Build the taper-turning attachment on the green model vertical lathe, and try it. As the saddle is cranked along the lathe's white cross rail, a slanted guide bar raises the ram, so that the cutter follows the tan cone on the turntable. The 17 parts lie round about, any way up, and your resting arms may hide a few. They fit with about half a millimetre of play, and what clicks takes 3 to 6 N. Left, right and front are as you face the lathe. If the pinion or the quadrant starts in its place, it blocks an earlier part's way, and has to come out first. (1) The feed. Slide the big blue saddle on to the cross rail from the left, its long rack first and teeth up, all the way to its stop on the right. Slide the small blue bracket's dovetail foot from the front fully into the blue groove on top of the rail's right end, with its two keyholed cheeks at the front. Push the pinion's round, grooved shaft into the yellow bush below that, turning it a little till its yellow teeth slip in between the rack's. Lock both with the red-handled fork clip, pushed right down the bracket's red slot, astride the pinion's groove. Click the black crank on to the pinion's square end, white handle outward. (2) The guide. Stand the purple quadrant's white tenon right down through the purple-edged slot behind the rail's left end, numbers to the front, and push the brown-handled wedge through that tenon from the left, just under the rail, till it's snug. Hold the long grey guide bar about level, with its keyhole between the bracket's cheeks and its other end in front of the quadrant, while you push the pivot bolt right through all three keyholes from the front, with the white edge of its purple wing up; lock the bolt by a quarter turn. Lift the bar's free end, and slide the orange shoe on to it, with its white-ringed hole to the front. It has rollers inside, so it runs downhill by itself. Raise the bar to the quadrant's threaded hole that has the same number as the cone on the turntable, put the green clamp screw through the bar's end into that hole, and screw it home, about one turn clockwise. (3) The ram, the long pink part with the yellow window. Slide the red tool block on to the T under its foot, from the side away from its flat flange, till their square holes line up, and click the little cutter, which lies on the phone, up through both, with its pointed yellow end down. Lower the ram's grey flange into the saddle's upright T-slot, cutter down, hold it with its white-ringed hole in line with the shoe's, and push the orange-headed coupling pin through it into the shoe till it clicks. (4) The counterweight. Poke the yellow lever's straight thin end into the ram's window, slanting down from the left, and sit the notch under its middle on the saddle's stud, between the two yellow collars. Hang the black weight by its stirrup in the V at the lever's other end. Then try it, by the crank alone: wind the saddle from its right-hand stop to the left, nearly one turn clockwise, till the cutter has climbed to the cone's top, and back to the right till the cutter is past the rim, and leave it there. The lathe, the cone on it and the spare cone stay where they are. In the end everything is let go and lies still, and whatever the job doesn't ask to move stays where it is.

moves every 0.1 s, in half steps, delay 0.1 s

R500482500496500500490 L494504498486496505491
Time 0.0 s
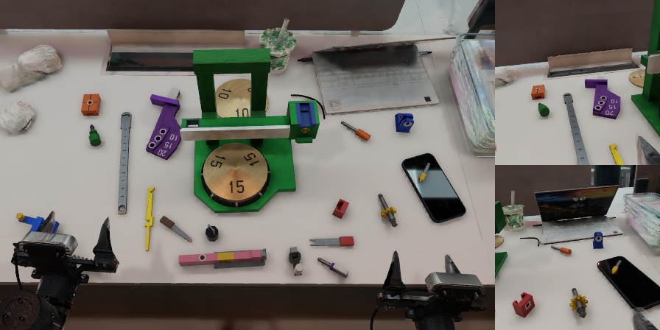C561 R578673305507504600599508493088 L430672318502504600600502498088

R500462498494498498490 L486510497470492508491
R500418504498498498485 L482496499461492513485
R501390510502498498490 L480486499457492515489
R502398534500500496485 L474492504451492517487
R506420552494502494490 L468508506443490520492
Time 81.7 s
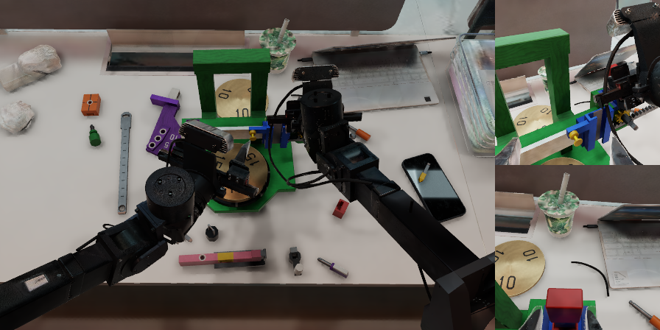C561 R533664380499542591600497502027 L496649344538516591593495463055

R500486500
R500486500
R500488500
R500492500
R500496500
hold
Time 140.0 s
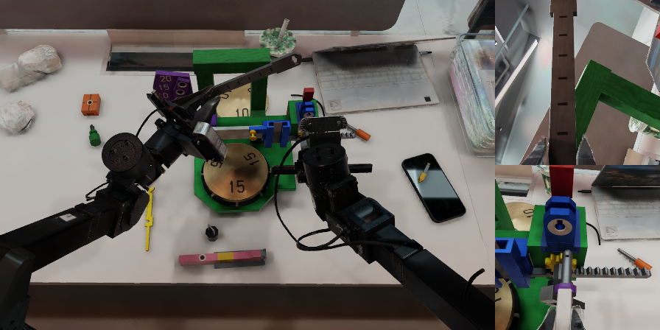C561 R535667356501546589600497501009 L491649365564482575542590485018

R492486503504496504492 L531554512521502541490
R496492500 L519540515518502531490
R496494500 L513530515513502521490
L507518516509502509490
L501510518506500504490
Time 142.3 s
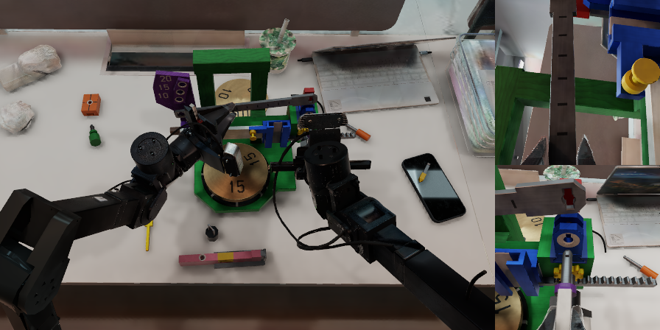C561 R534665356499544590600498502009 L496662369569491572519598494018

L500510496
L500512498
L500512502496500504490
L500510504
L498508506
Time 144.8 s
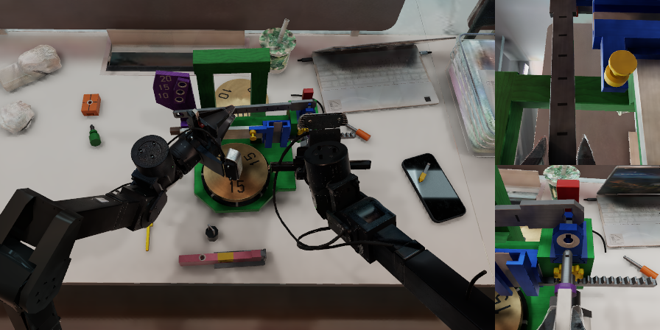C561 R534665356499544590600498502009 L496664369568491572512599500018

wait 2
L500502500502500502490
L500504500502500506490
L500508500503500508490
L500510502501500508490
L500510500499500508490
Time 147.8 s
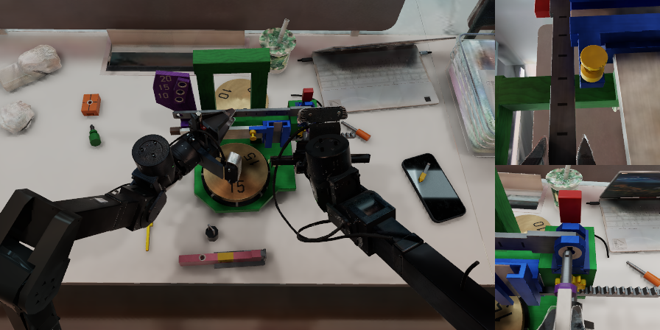C561 R533665359497544590600500503009 L496666369569496572505600501018

R501502512502500502492
R501502518
R500500500500500500492
hold
hold
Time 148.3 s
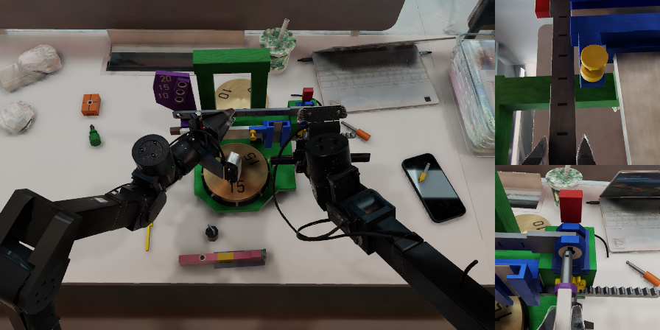C561 R533665359497545589600499503009 L496666369569496572505600501018

hold
R500502496
R501504490502500502492
R501504492
R502502496
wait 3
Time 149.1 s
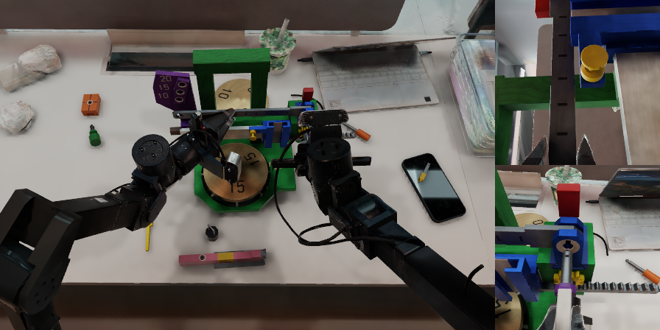C561 R534665358497544590600500503009 L496666369569496572505600501018

hold
R500500502
R500500504
R498502504
R498500504
R498500506
R498502506
R498502504
R498502504
R498502506
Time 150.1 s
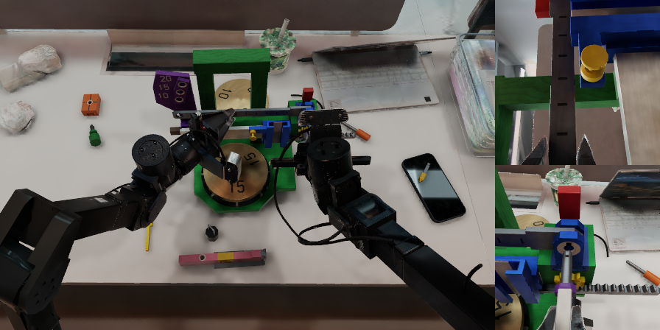C561 R533665358497543590600500503009 L496666369569496572505600501018

R500502506
R498500506
R499500508
R501500510
R501500510
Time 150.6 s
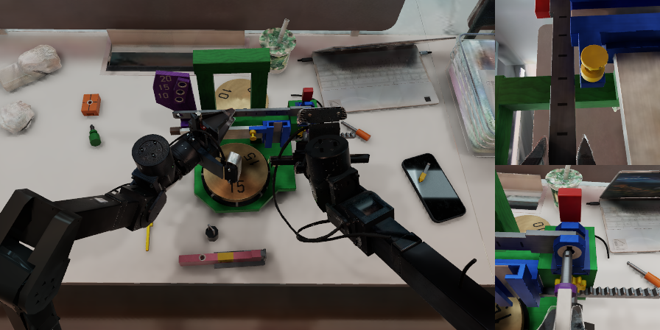C561 R533665360498544590600500503009 L496666369569496572505600501018

R499498512
R497498514
R499498512
R499498512
R499496516
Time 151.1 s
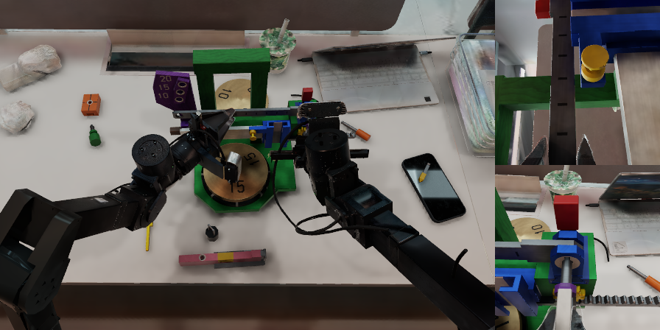C561 R533665362497544590600500503009 L496666369569496572505600502018

R499498512
R499498512
R497498516
R499498514
R499498512
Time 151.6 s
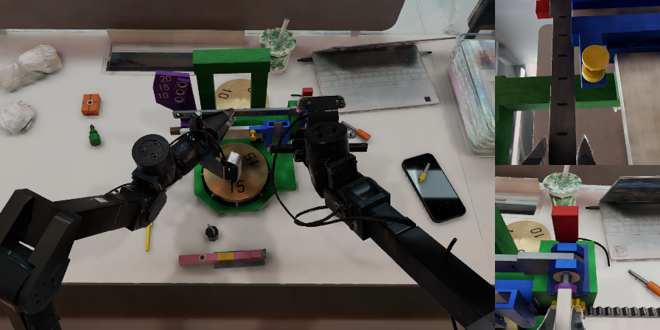C561 R533665365498544590600500503009 L496666369569496572505600502018

R497500514
R497500512
R498500506
R498500504
R498498504
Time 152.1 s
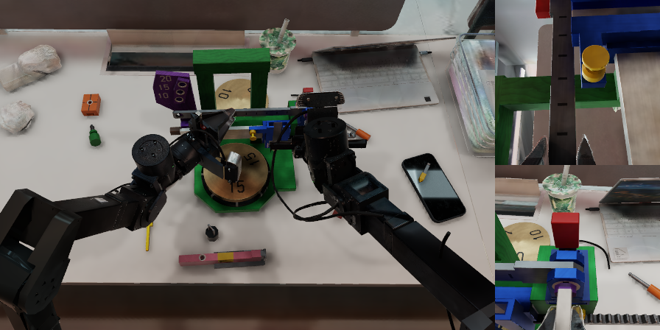C561 R533665367498544590600499503009 L496666369569496572505600502018

R498500504
R498500504
R498498504
R498500504
R498500504
R500500500
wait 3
R498500500502500502507
R498498500504498506500
R496498500503498522500
R496498500501496538500
R496498500498496558500
R494498500499498570500
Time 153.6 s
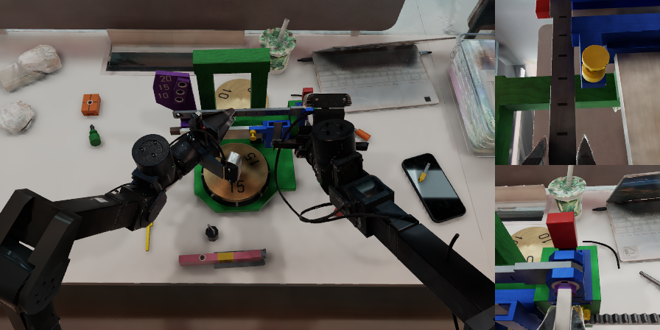C561 R533665367488542590598519504009 L496666369569496572505600502018

R494498500497498578500
R494498500497498580500
R494496500498498582500
R494496500497498580500
R494496500497498580500
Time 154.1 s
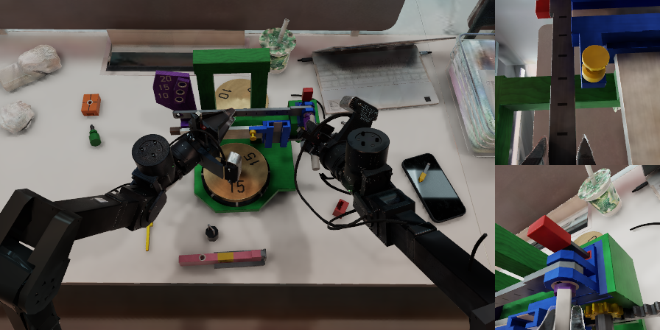C561 R534666367465530589568573502009 L496666369569496572505600502018

R494496500497498580500
R496496500497498574500
R498494500497500568500
R500496502498502558500
R502496502497502550500
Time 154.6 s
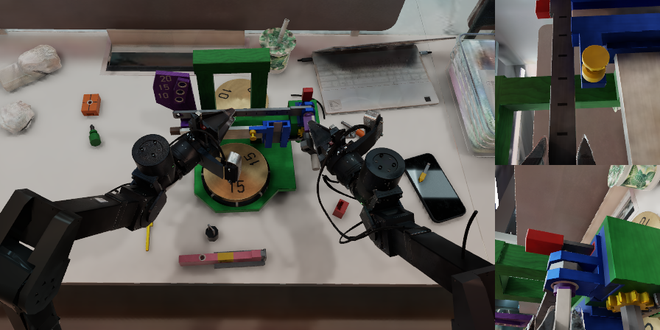C561 R534666367454509588518598500009 L496666369569496572505600502018

R502496502498502530500
R502498504499502514500
R502498504
R502498504
hold
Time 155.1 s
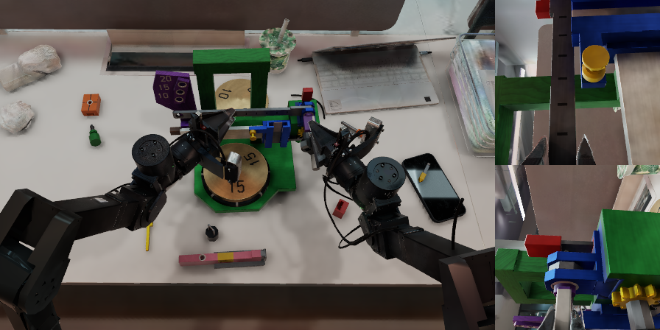C561 R534666367452504588505600499009 L496666369569496572505600502018

hold
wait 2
R502498502500504500514 L500502500501500492490
R502498502500504500509 L500502500503500484490
L500512500503500484490
L502518500499500488490
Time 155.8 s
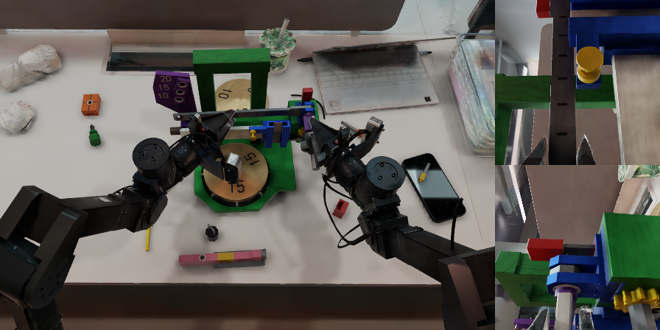C561 R535666367454503589505600499018 L496668369568492572510599502018

L502510500499500492490
L502504500
hold
hold
hold
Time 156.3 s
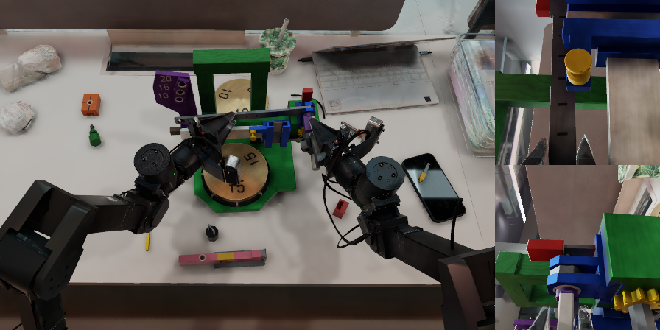C561 R535666367454503589505600499018 L496669369568490572513599502018

L500502500500500500514
L500500500500500500509
L500500500500500500505
hold
hold
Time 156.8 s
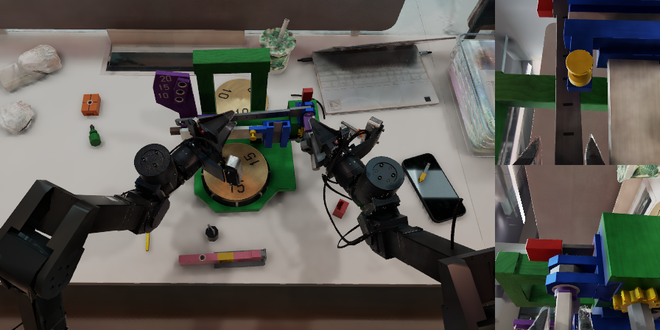C561 R535666367454503589505600499018 L496669369568489572514599502027

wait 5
R507500480500498500500 L481504483496500496500
R513498457502494500500 L462506467491498493500
R533496454502494500500 L431514457479490483508
R554496462 L409526456467482480508
R563498482 L391546461452474471514
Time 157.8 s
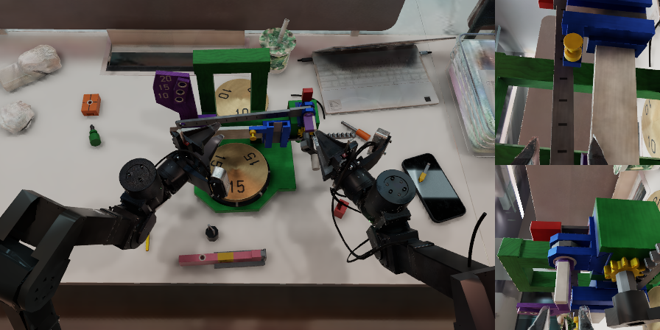C561 R541667359452504588505600498018 L484673361564494577521597490033

R558498494502500500500 L385558466441468462510
R546496499502502500500 L389564489439462456515
R538496499 L393564511441460454511
R520498499 L392564529445456452506
R508498499 L392562535446454450500
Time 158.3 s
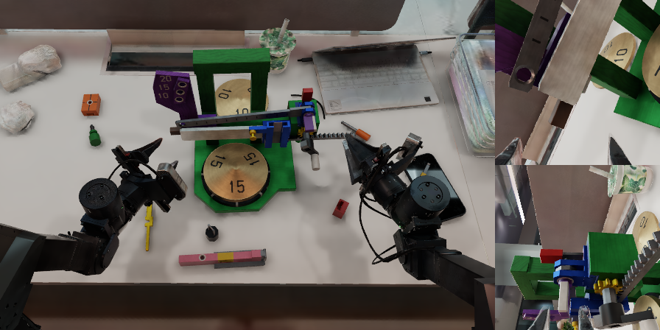C561 R552667359454504589505600498018 L457686359538515591557574464053

L393560541452452449500
L393564541454450447500
L391560549458450447500
L390554556462448446500
L396544567469452452500
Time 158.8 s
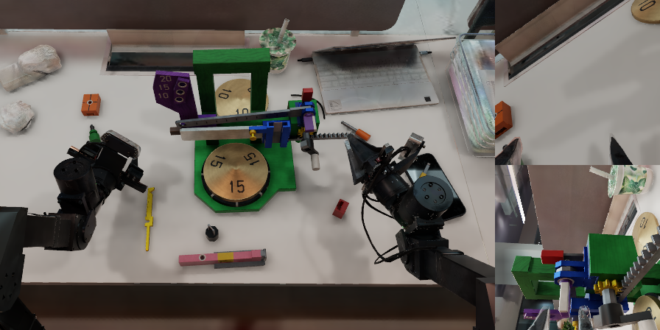C561 R552666358454504588505600499018 L430698372510535593592532478053

L405538573475456460500
L421528570482464467500
L432524565486470473500
L444520554489476479500
L449520544491480483500
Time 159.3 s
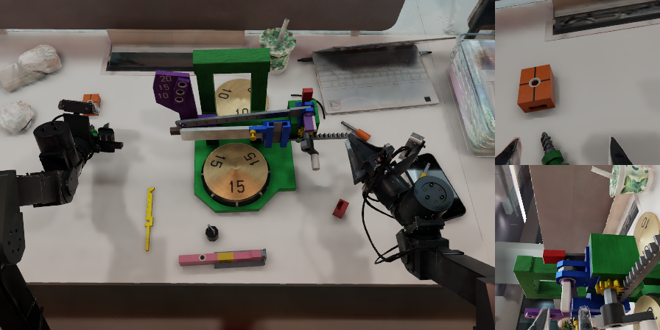C561 R552666358453503588505600499018 L412703389494545589600506504053

L458514533493486488500
L466510526495488492500
L483506513498494496500
L492506503
L498506498
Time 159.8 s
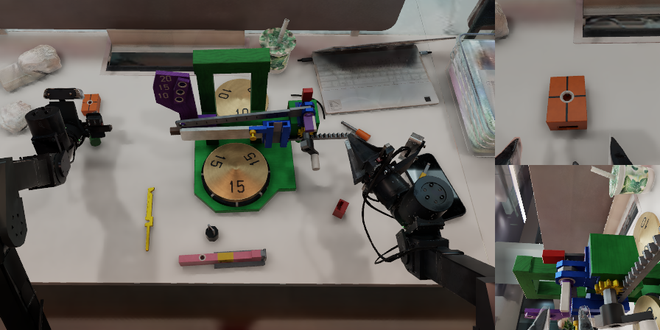C561 R552666358453503588505600499018 L405705395490547588599500511053

L498506498
L498504498
L498504498
L500504498
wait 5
L499512518498500500500
L498524536
L497528542
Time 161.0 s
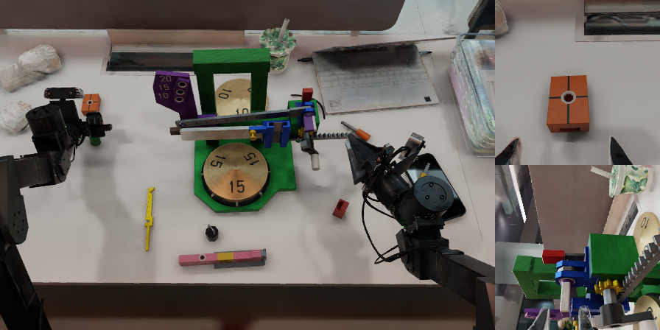C561 R552666358453503588505600499018 L404708398490549587599500512053

L497524542
L498516536
L498512530
L497510522
L497506518
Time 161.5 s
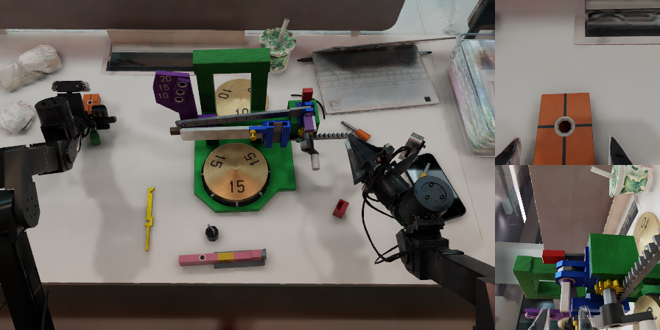C561 R552666358453503588505600499018 L404713406490549587599500511053

L499502510
L498498504
L498498502500498500470
L498498502500498500470
L498498502500498500483
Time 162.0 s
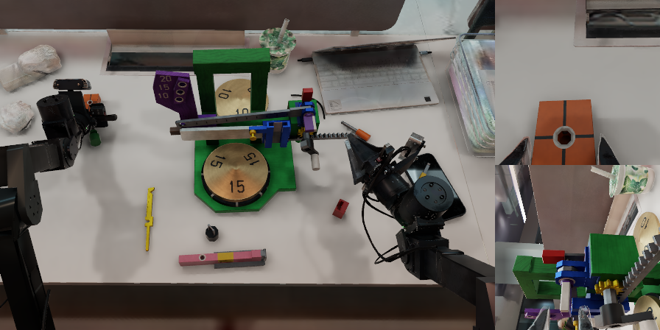C561 R552666358453503588505600499018 L404713407490549586599500512037

L498498500500498502488
L498498500500500502488
L500498500502500502488
hold
hold
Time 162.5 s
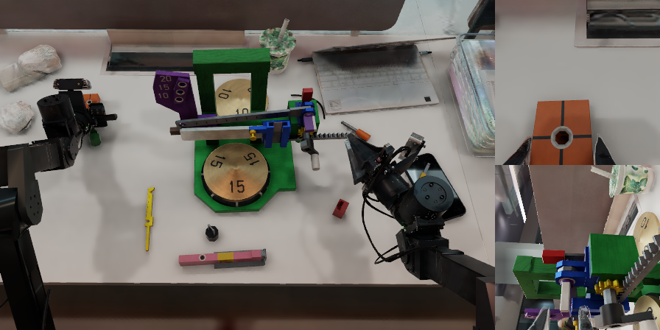C561 R552666358453503588505600499018 L404713407489549586599500512037

hold
hold
R501496478496502500509 L510466503506510504490
R501494458494502500509 L520432507511520509490
R505488429494502500506 L547410491519540521490
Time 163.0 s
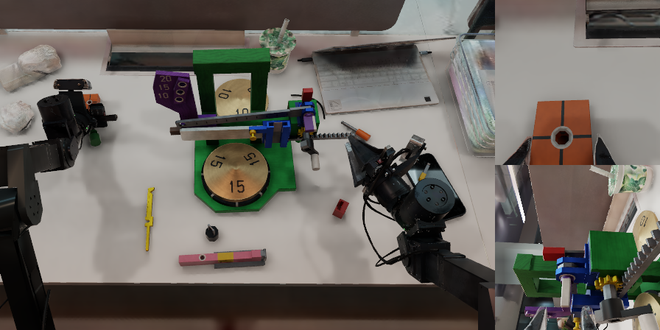C561 R552665355454504589505600498026 L405710407492548587600502508037

R506488411 L562400474528552530490
R513490399500508498500 L575414453533560540490
R521494394504514498500 L582422440537564544490
R498500418506520498500 L584424434541564547490
R474506444508524497500 L584424432545562549490
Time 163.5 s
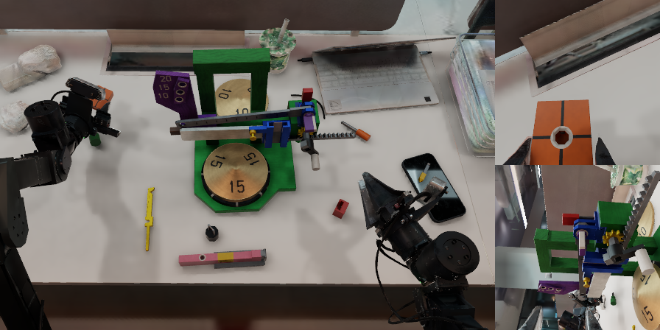C561 R554661331460501592505600501027 L421693396522530593589532469037

R455506485504528500500 L580428432549560549490
R449498517504532500500 L579434430551558547490
R436496528502534500500 L576438433555554546490
R426500527502534500500 L574440437557552546490
R411514516500534498500 L568444441559550546490
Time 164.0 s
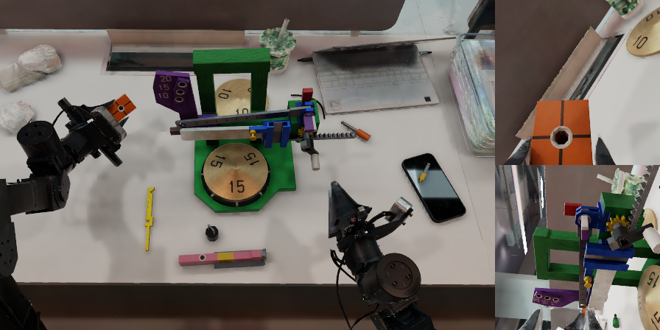C561 R537662332479500598507600501027 L438680380554510584553574458037

R402524509498534496500 L562446446561548544490
R383530512496526494500 L557454448559542540490
R369534519494520494500 L551460450557538536490
R393524551496512494500 L543466455548532529490
R425516579498510496500 L537472459542526523490
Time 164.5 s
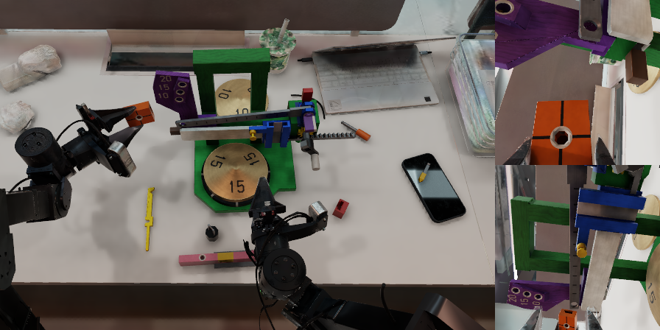C561 R506668337494503600510599498027 L450670370577497564517597484037

R462508593500508496500 L530480468533520518490
R476508588500506496500 L524484476525514514490
R485506577 L527488486515510507490
R488506565498502496500 L534492494508508503490
R493506549498502496500 L522494497504506502490
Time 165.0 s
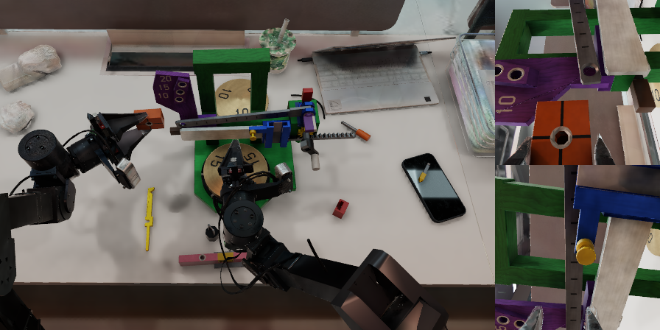C561 R499669358500501600509600499027 L457668365583494555507600500037

R497506538500502498500 L508496499
R497506520
R498506506
hold
hold
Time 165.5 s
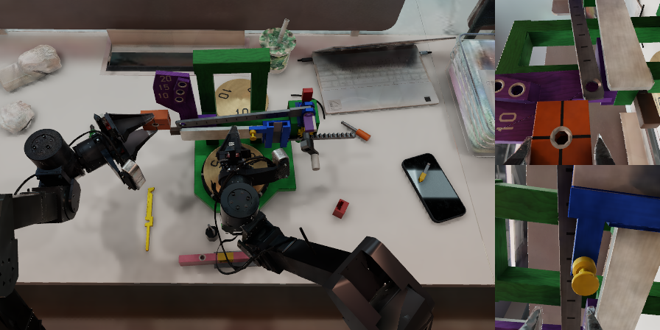C561 R499669363501501600509600499027 L458667365584494554507600501037

R498504498
hold
hold
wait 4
R499502518496498498500
R496506536492496499500
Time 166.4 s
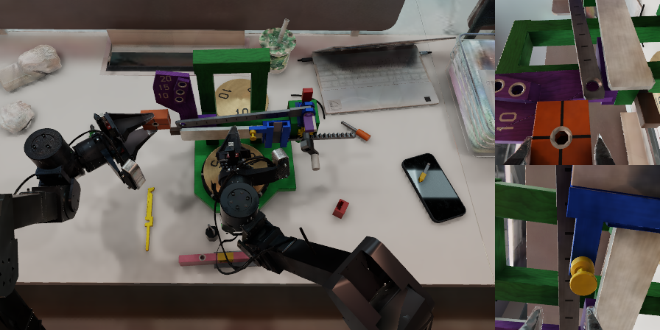C561 R499669363501502600510599498027 L458667365584494554507600500037

R499504542494496500500
R503504538
R502500528
R501496522500502502500
R501496512
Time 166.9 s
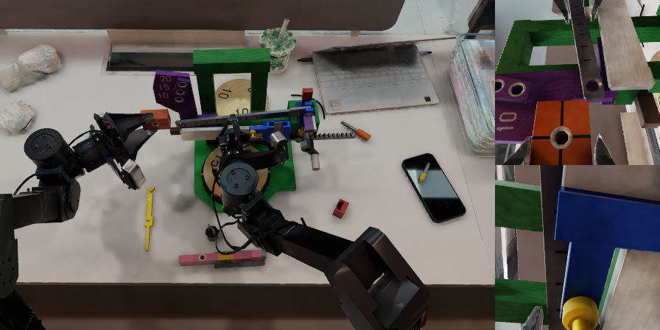C561 R498670372499505600511599495027 L458667365584494554507600500037

R500498506
R502498502500502502479
R504498502500502502479
R504498502500502502490
R504498502500502502490
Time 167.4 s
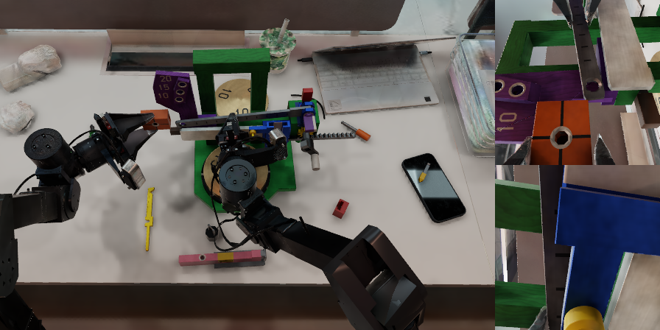C561 R498670372499505600512599495018 L458667365584494554507600500037

R504498502500502502490
R504498502
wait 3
R502490500501500508490
R500480500501500514490
R500478500499500518490
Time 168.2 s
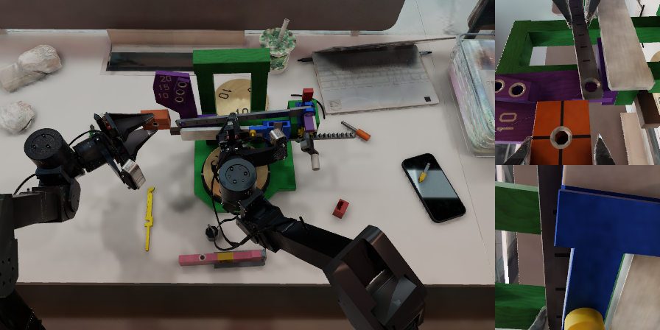C561 R498669373499505600508600495018 L458667365584494554507600500037

R500480500499500516490
R500486498499500510490
R500494498
hold
hold
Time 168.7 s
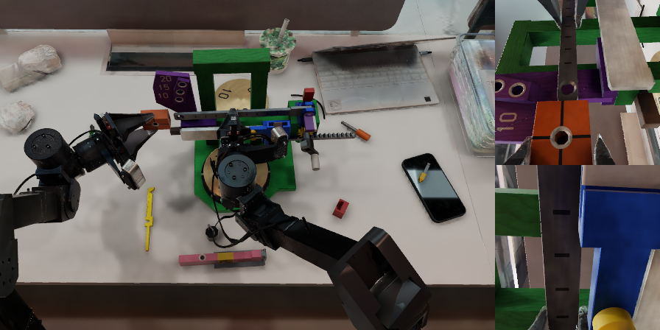C561 R498667373499505600502600495018 L458667365584494554507600500037

hold
hold
hold
hold
hold
hold
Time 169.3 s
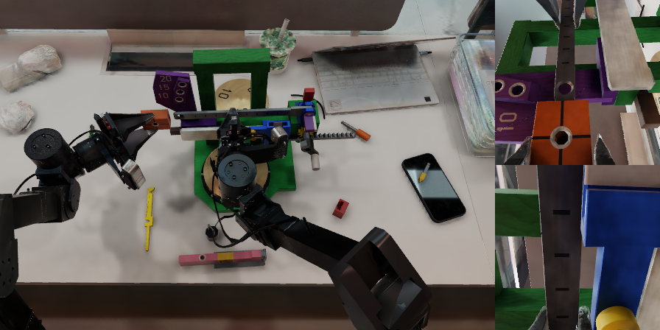C561 R498667373499505600501600495018 L458667365584494554507600500037

L500498504496500500490
L502498506494502500490
L502498504
hold
hold
hold
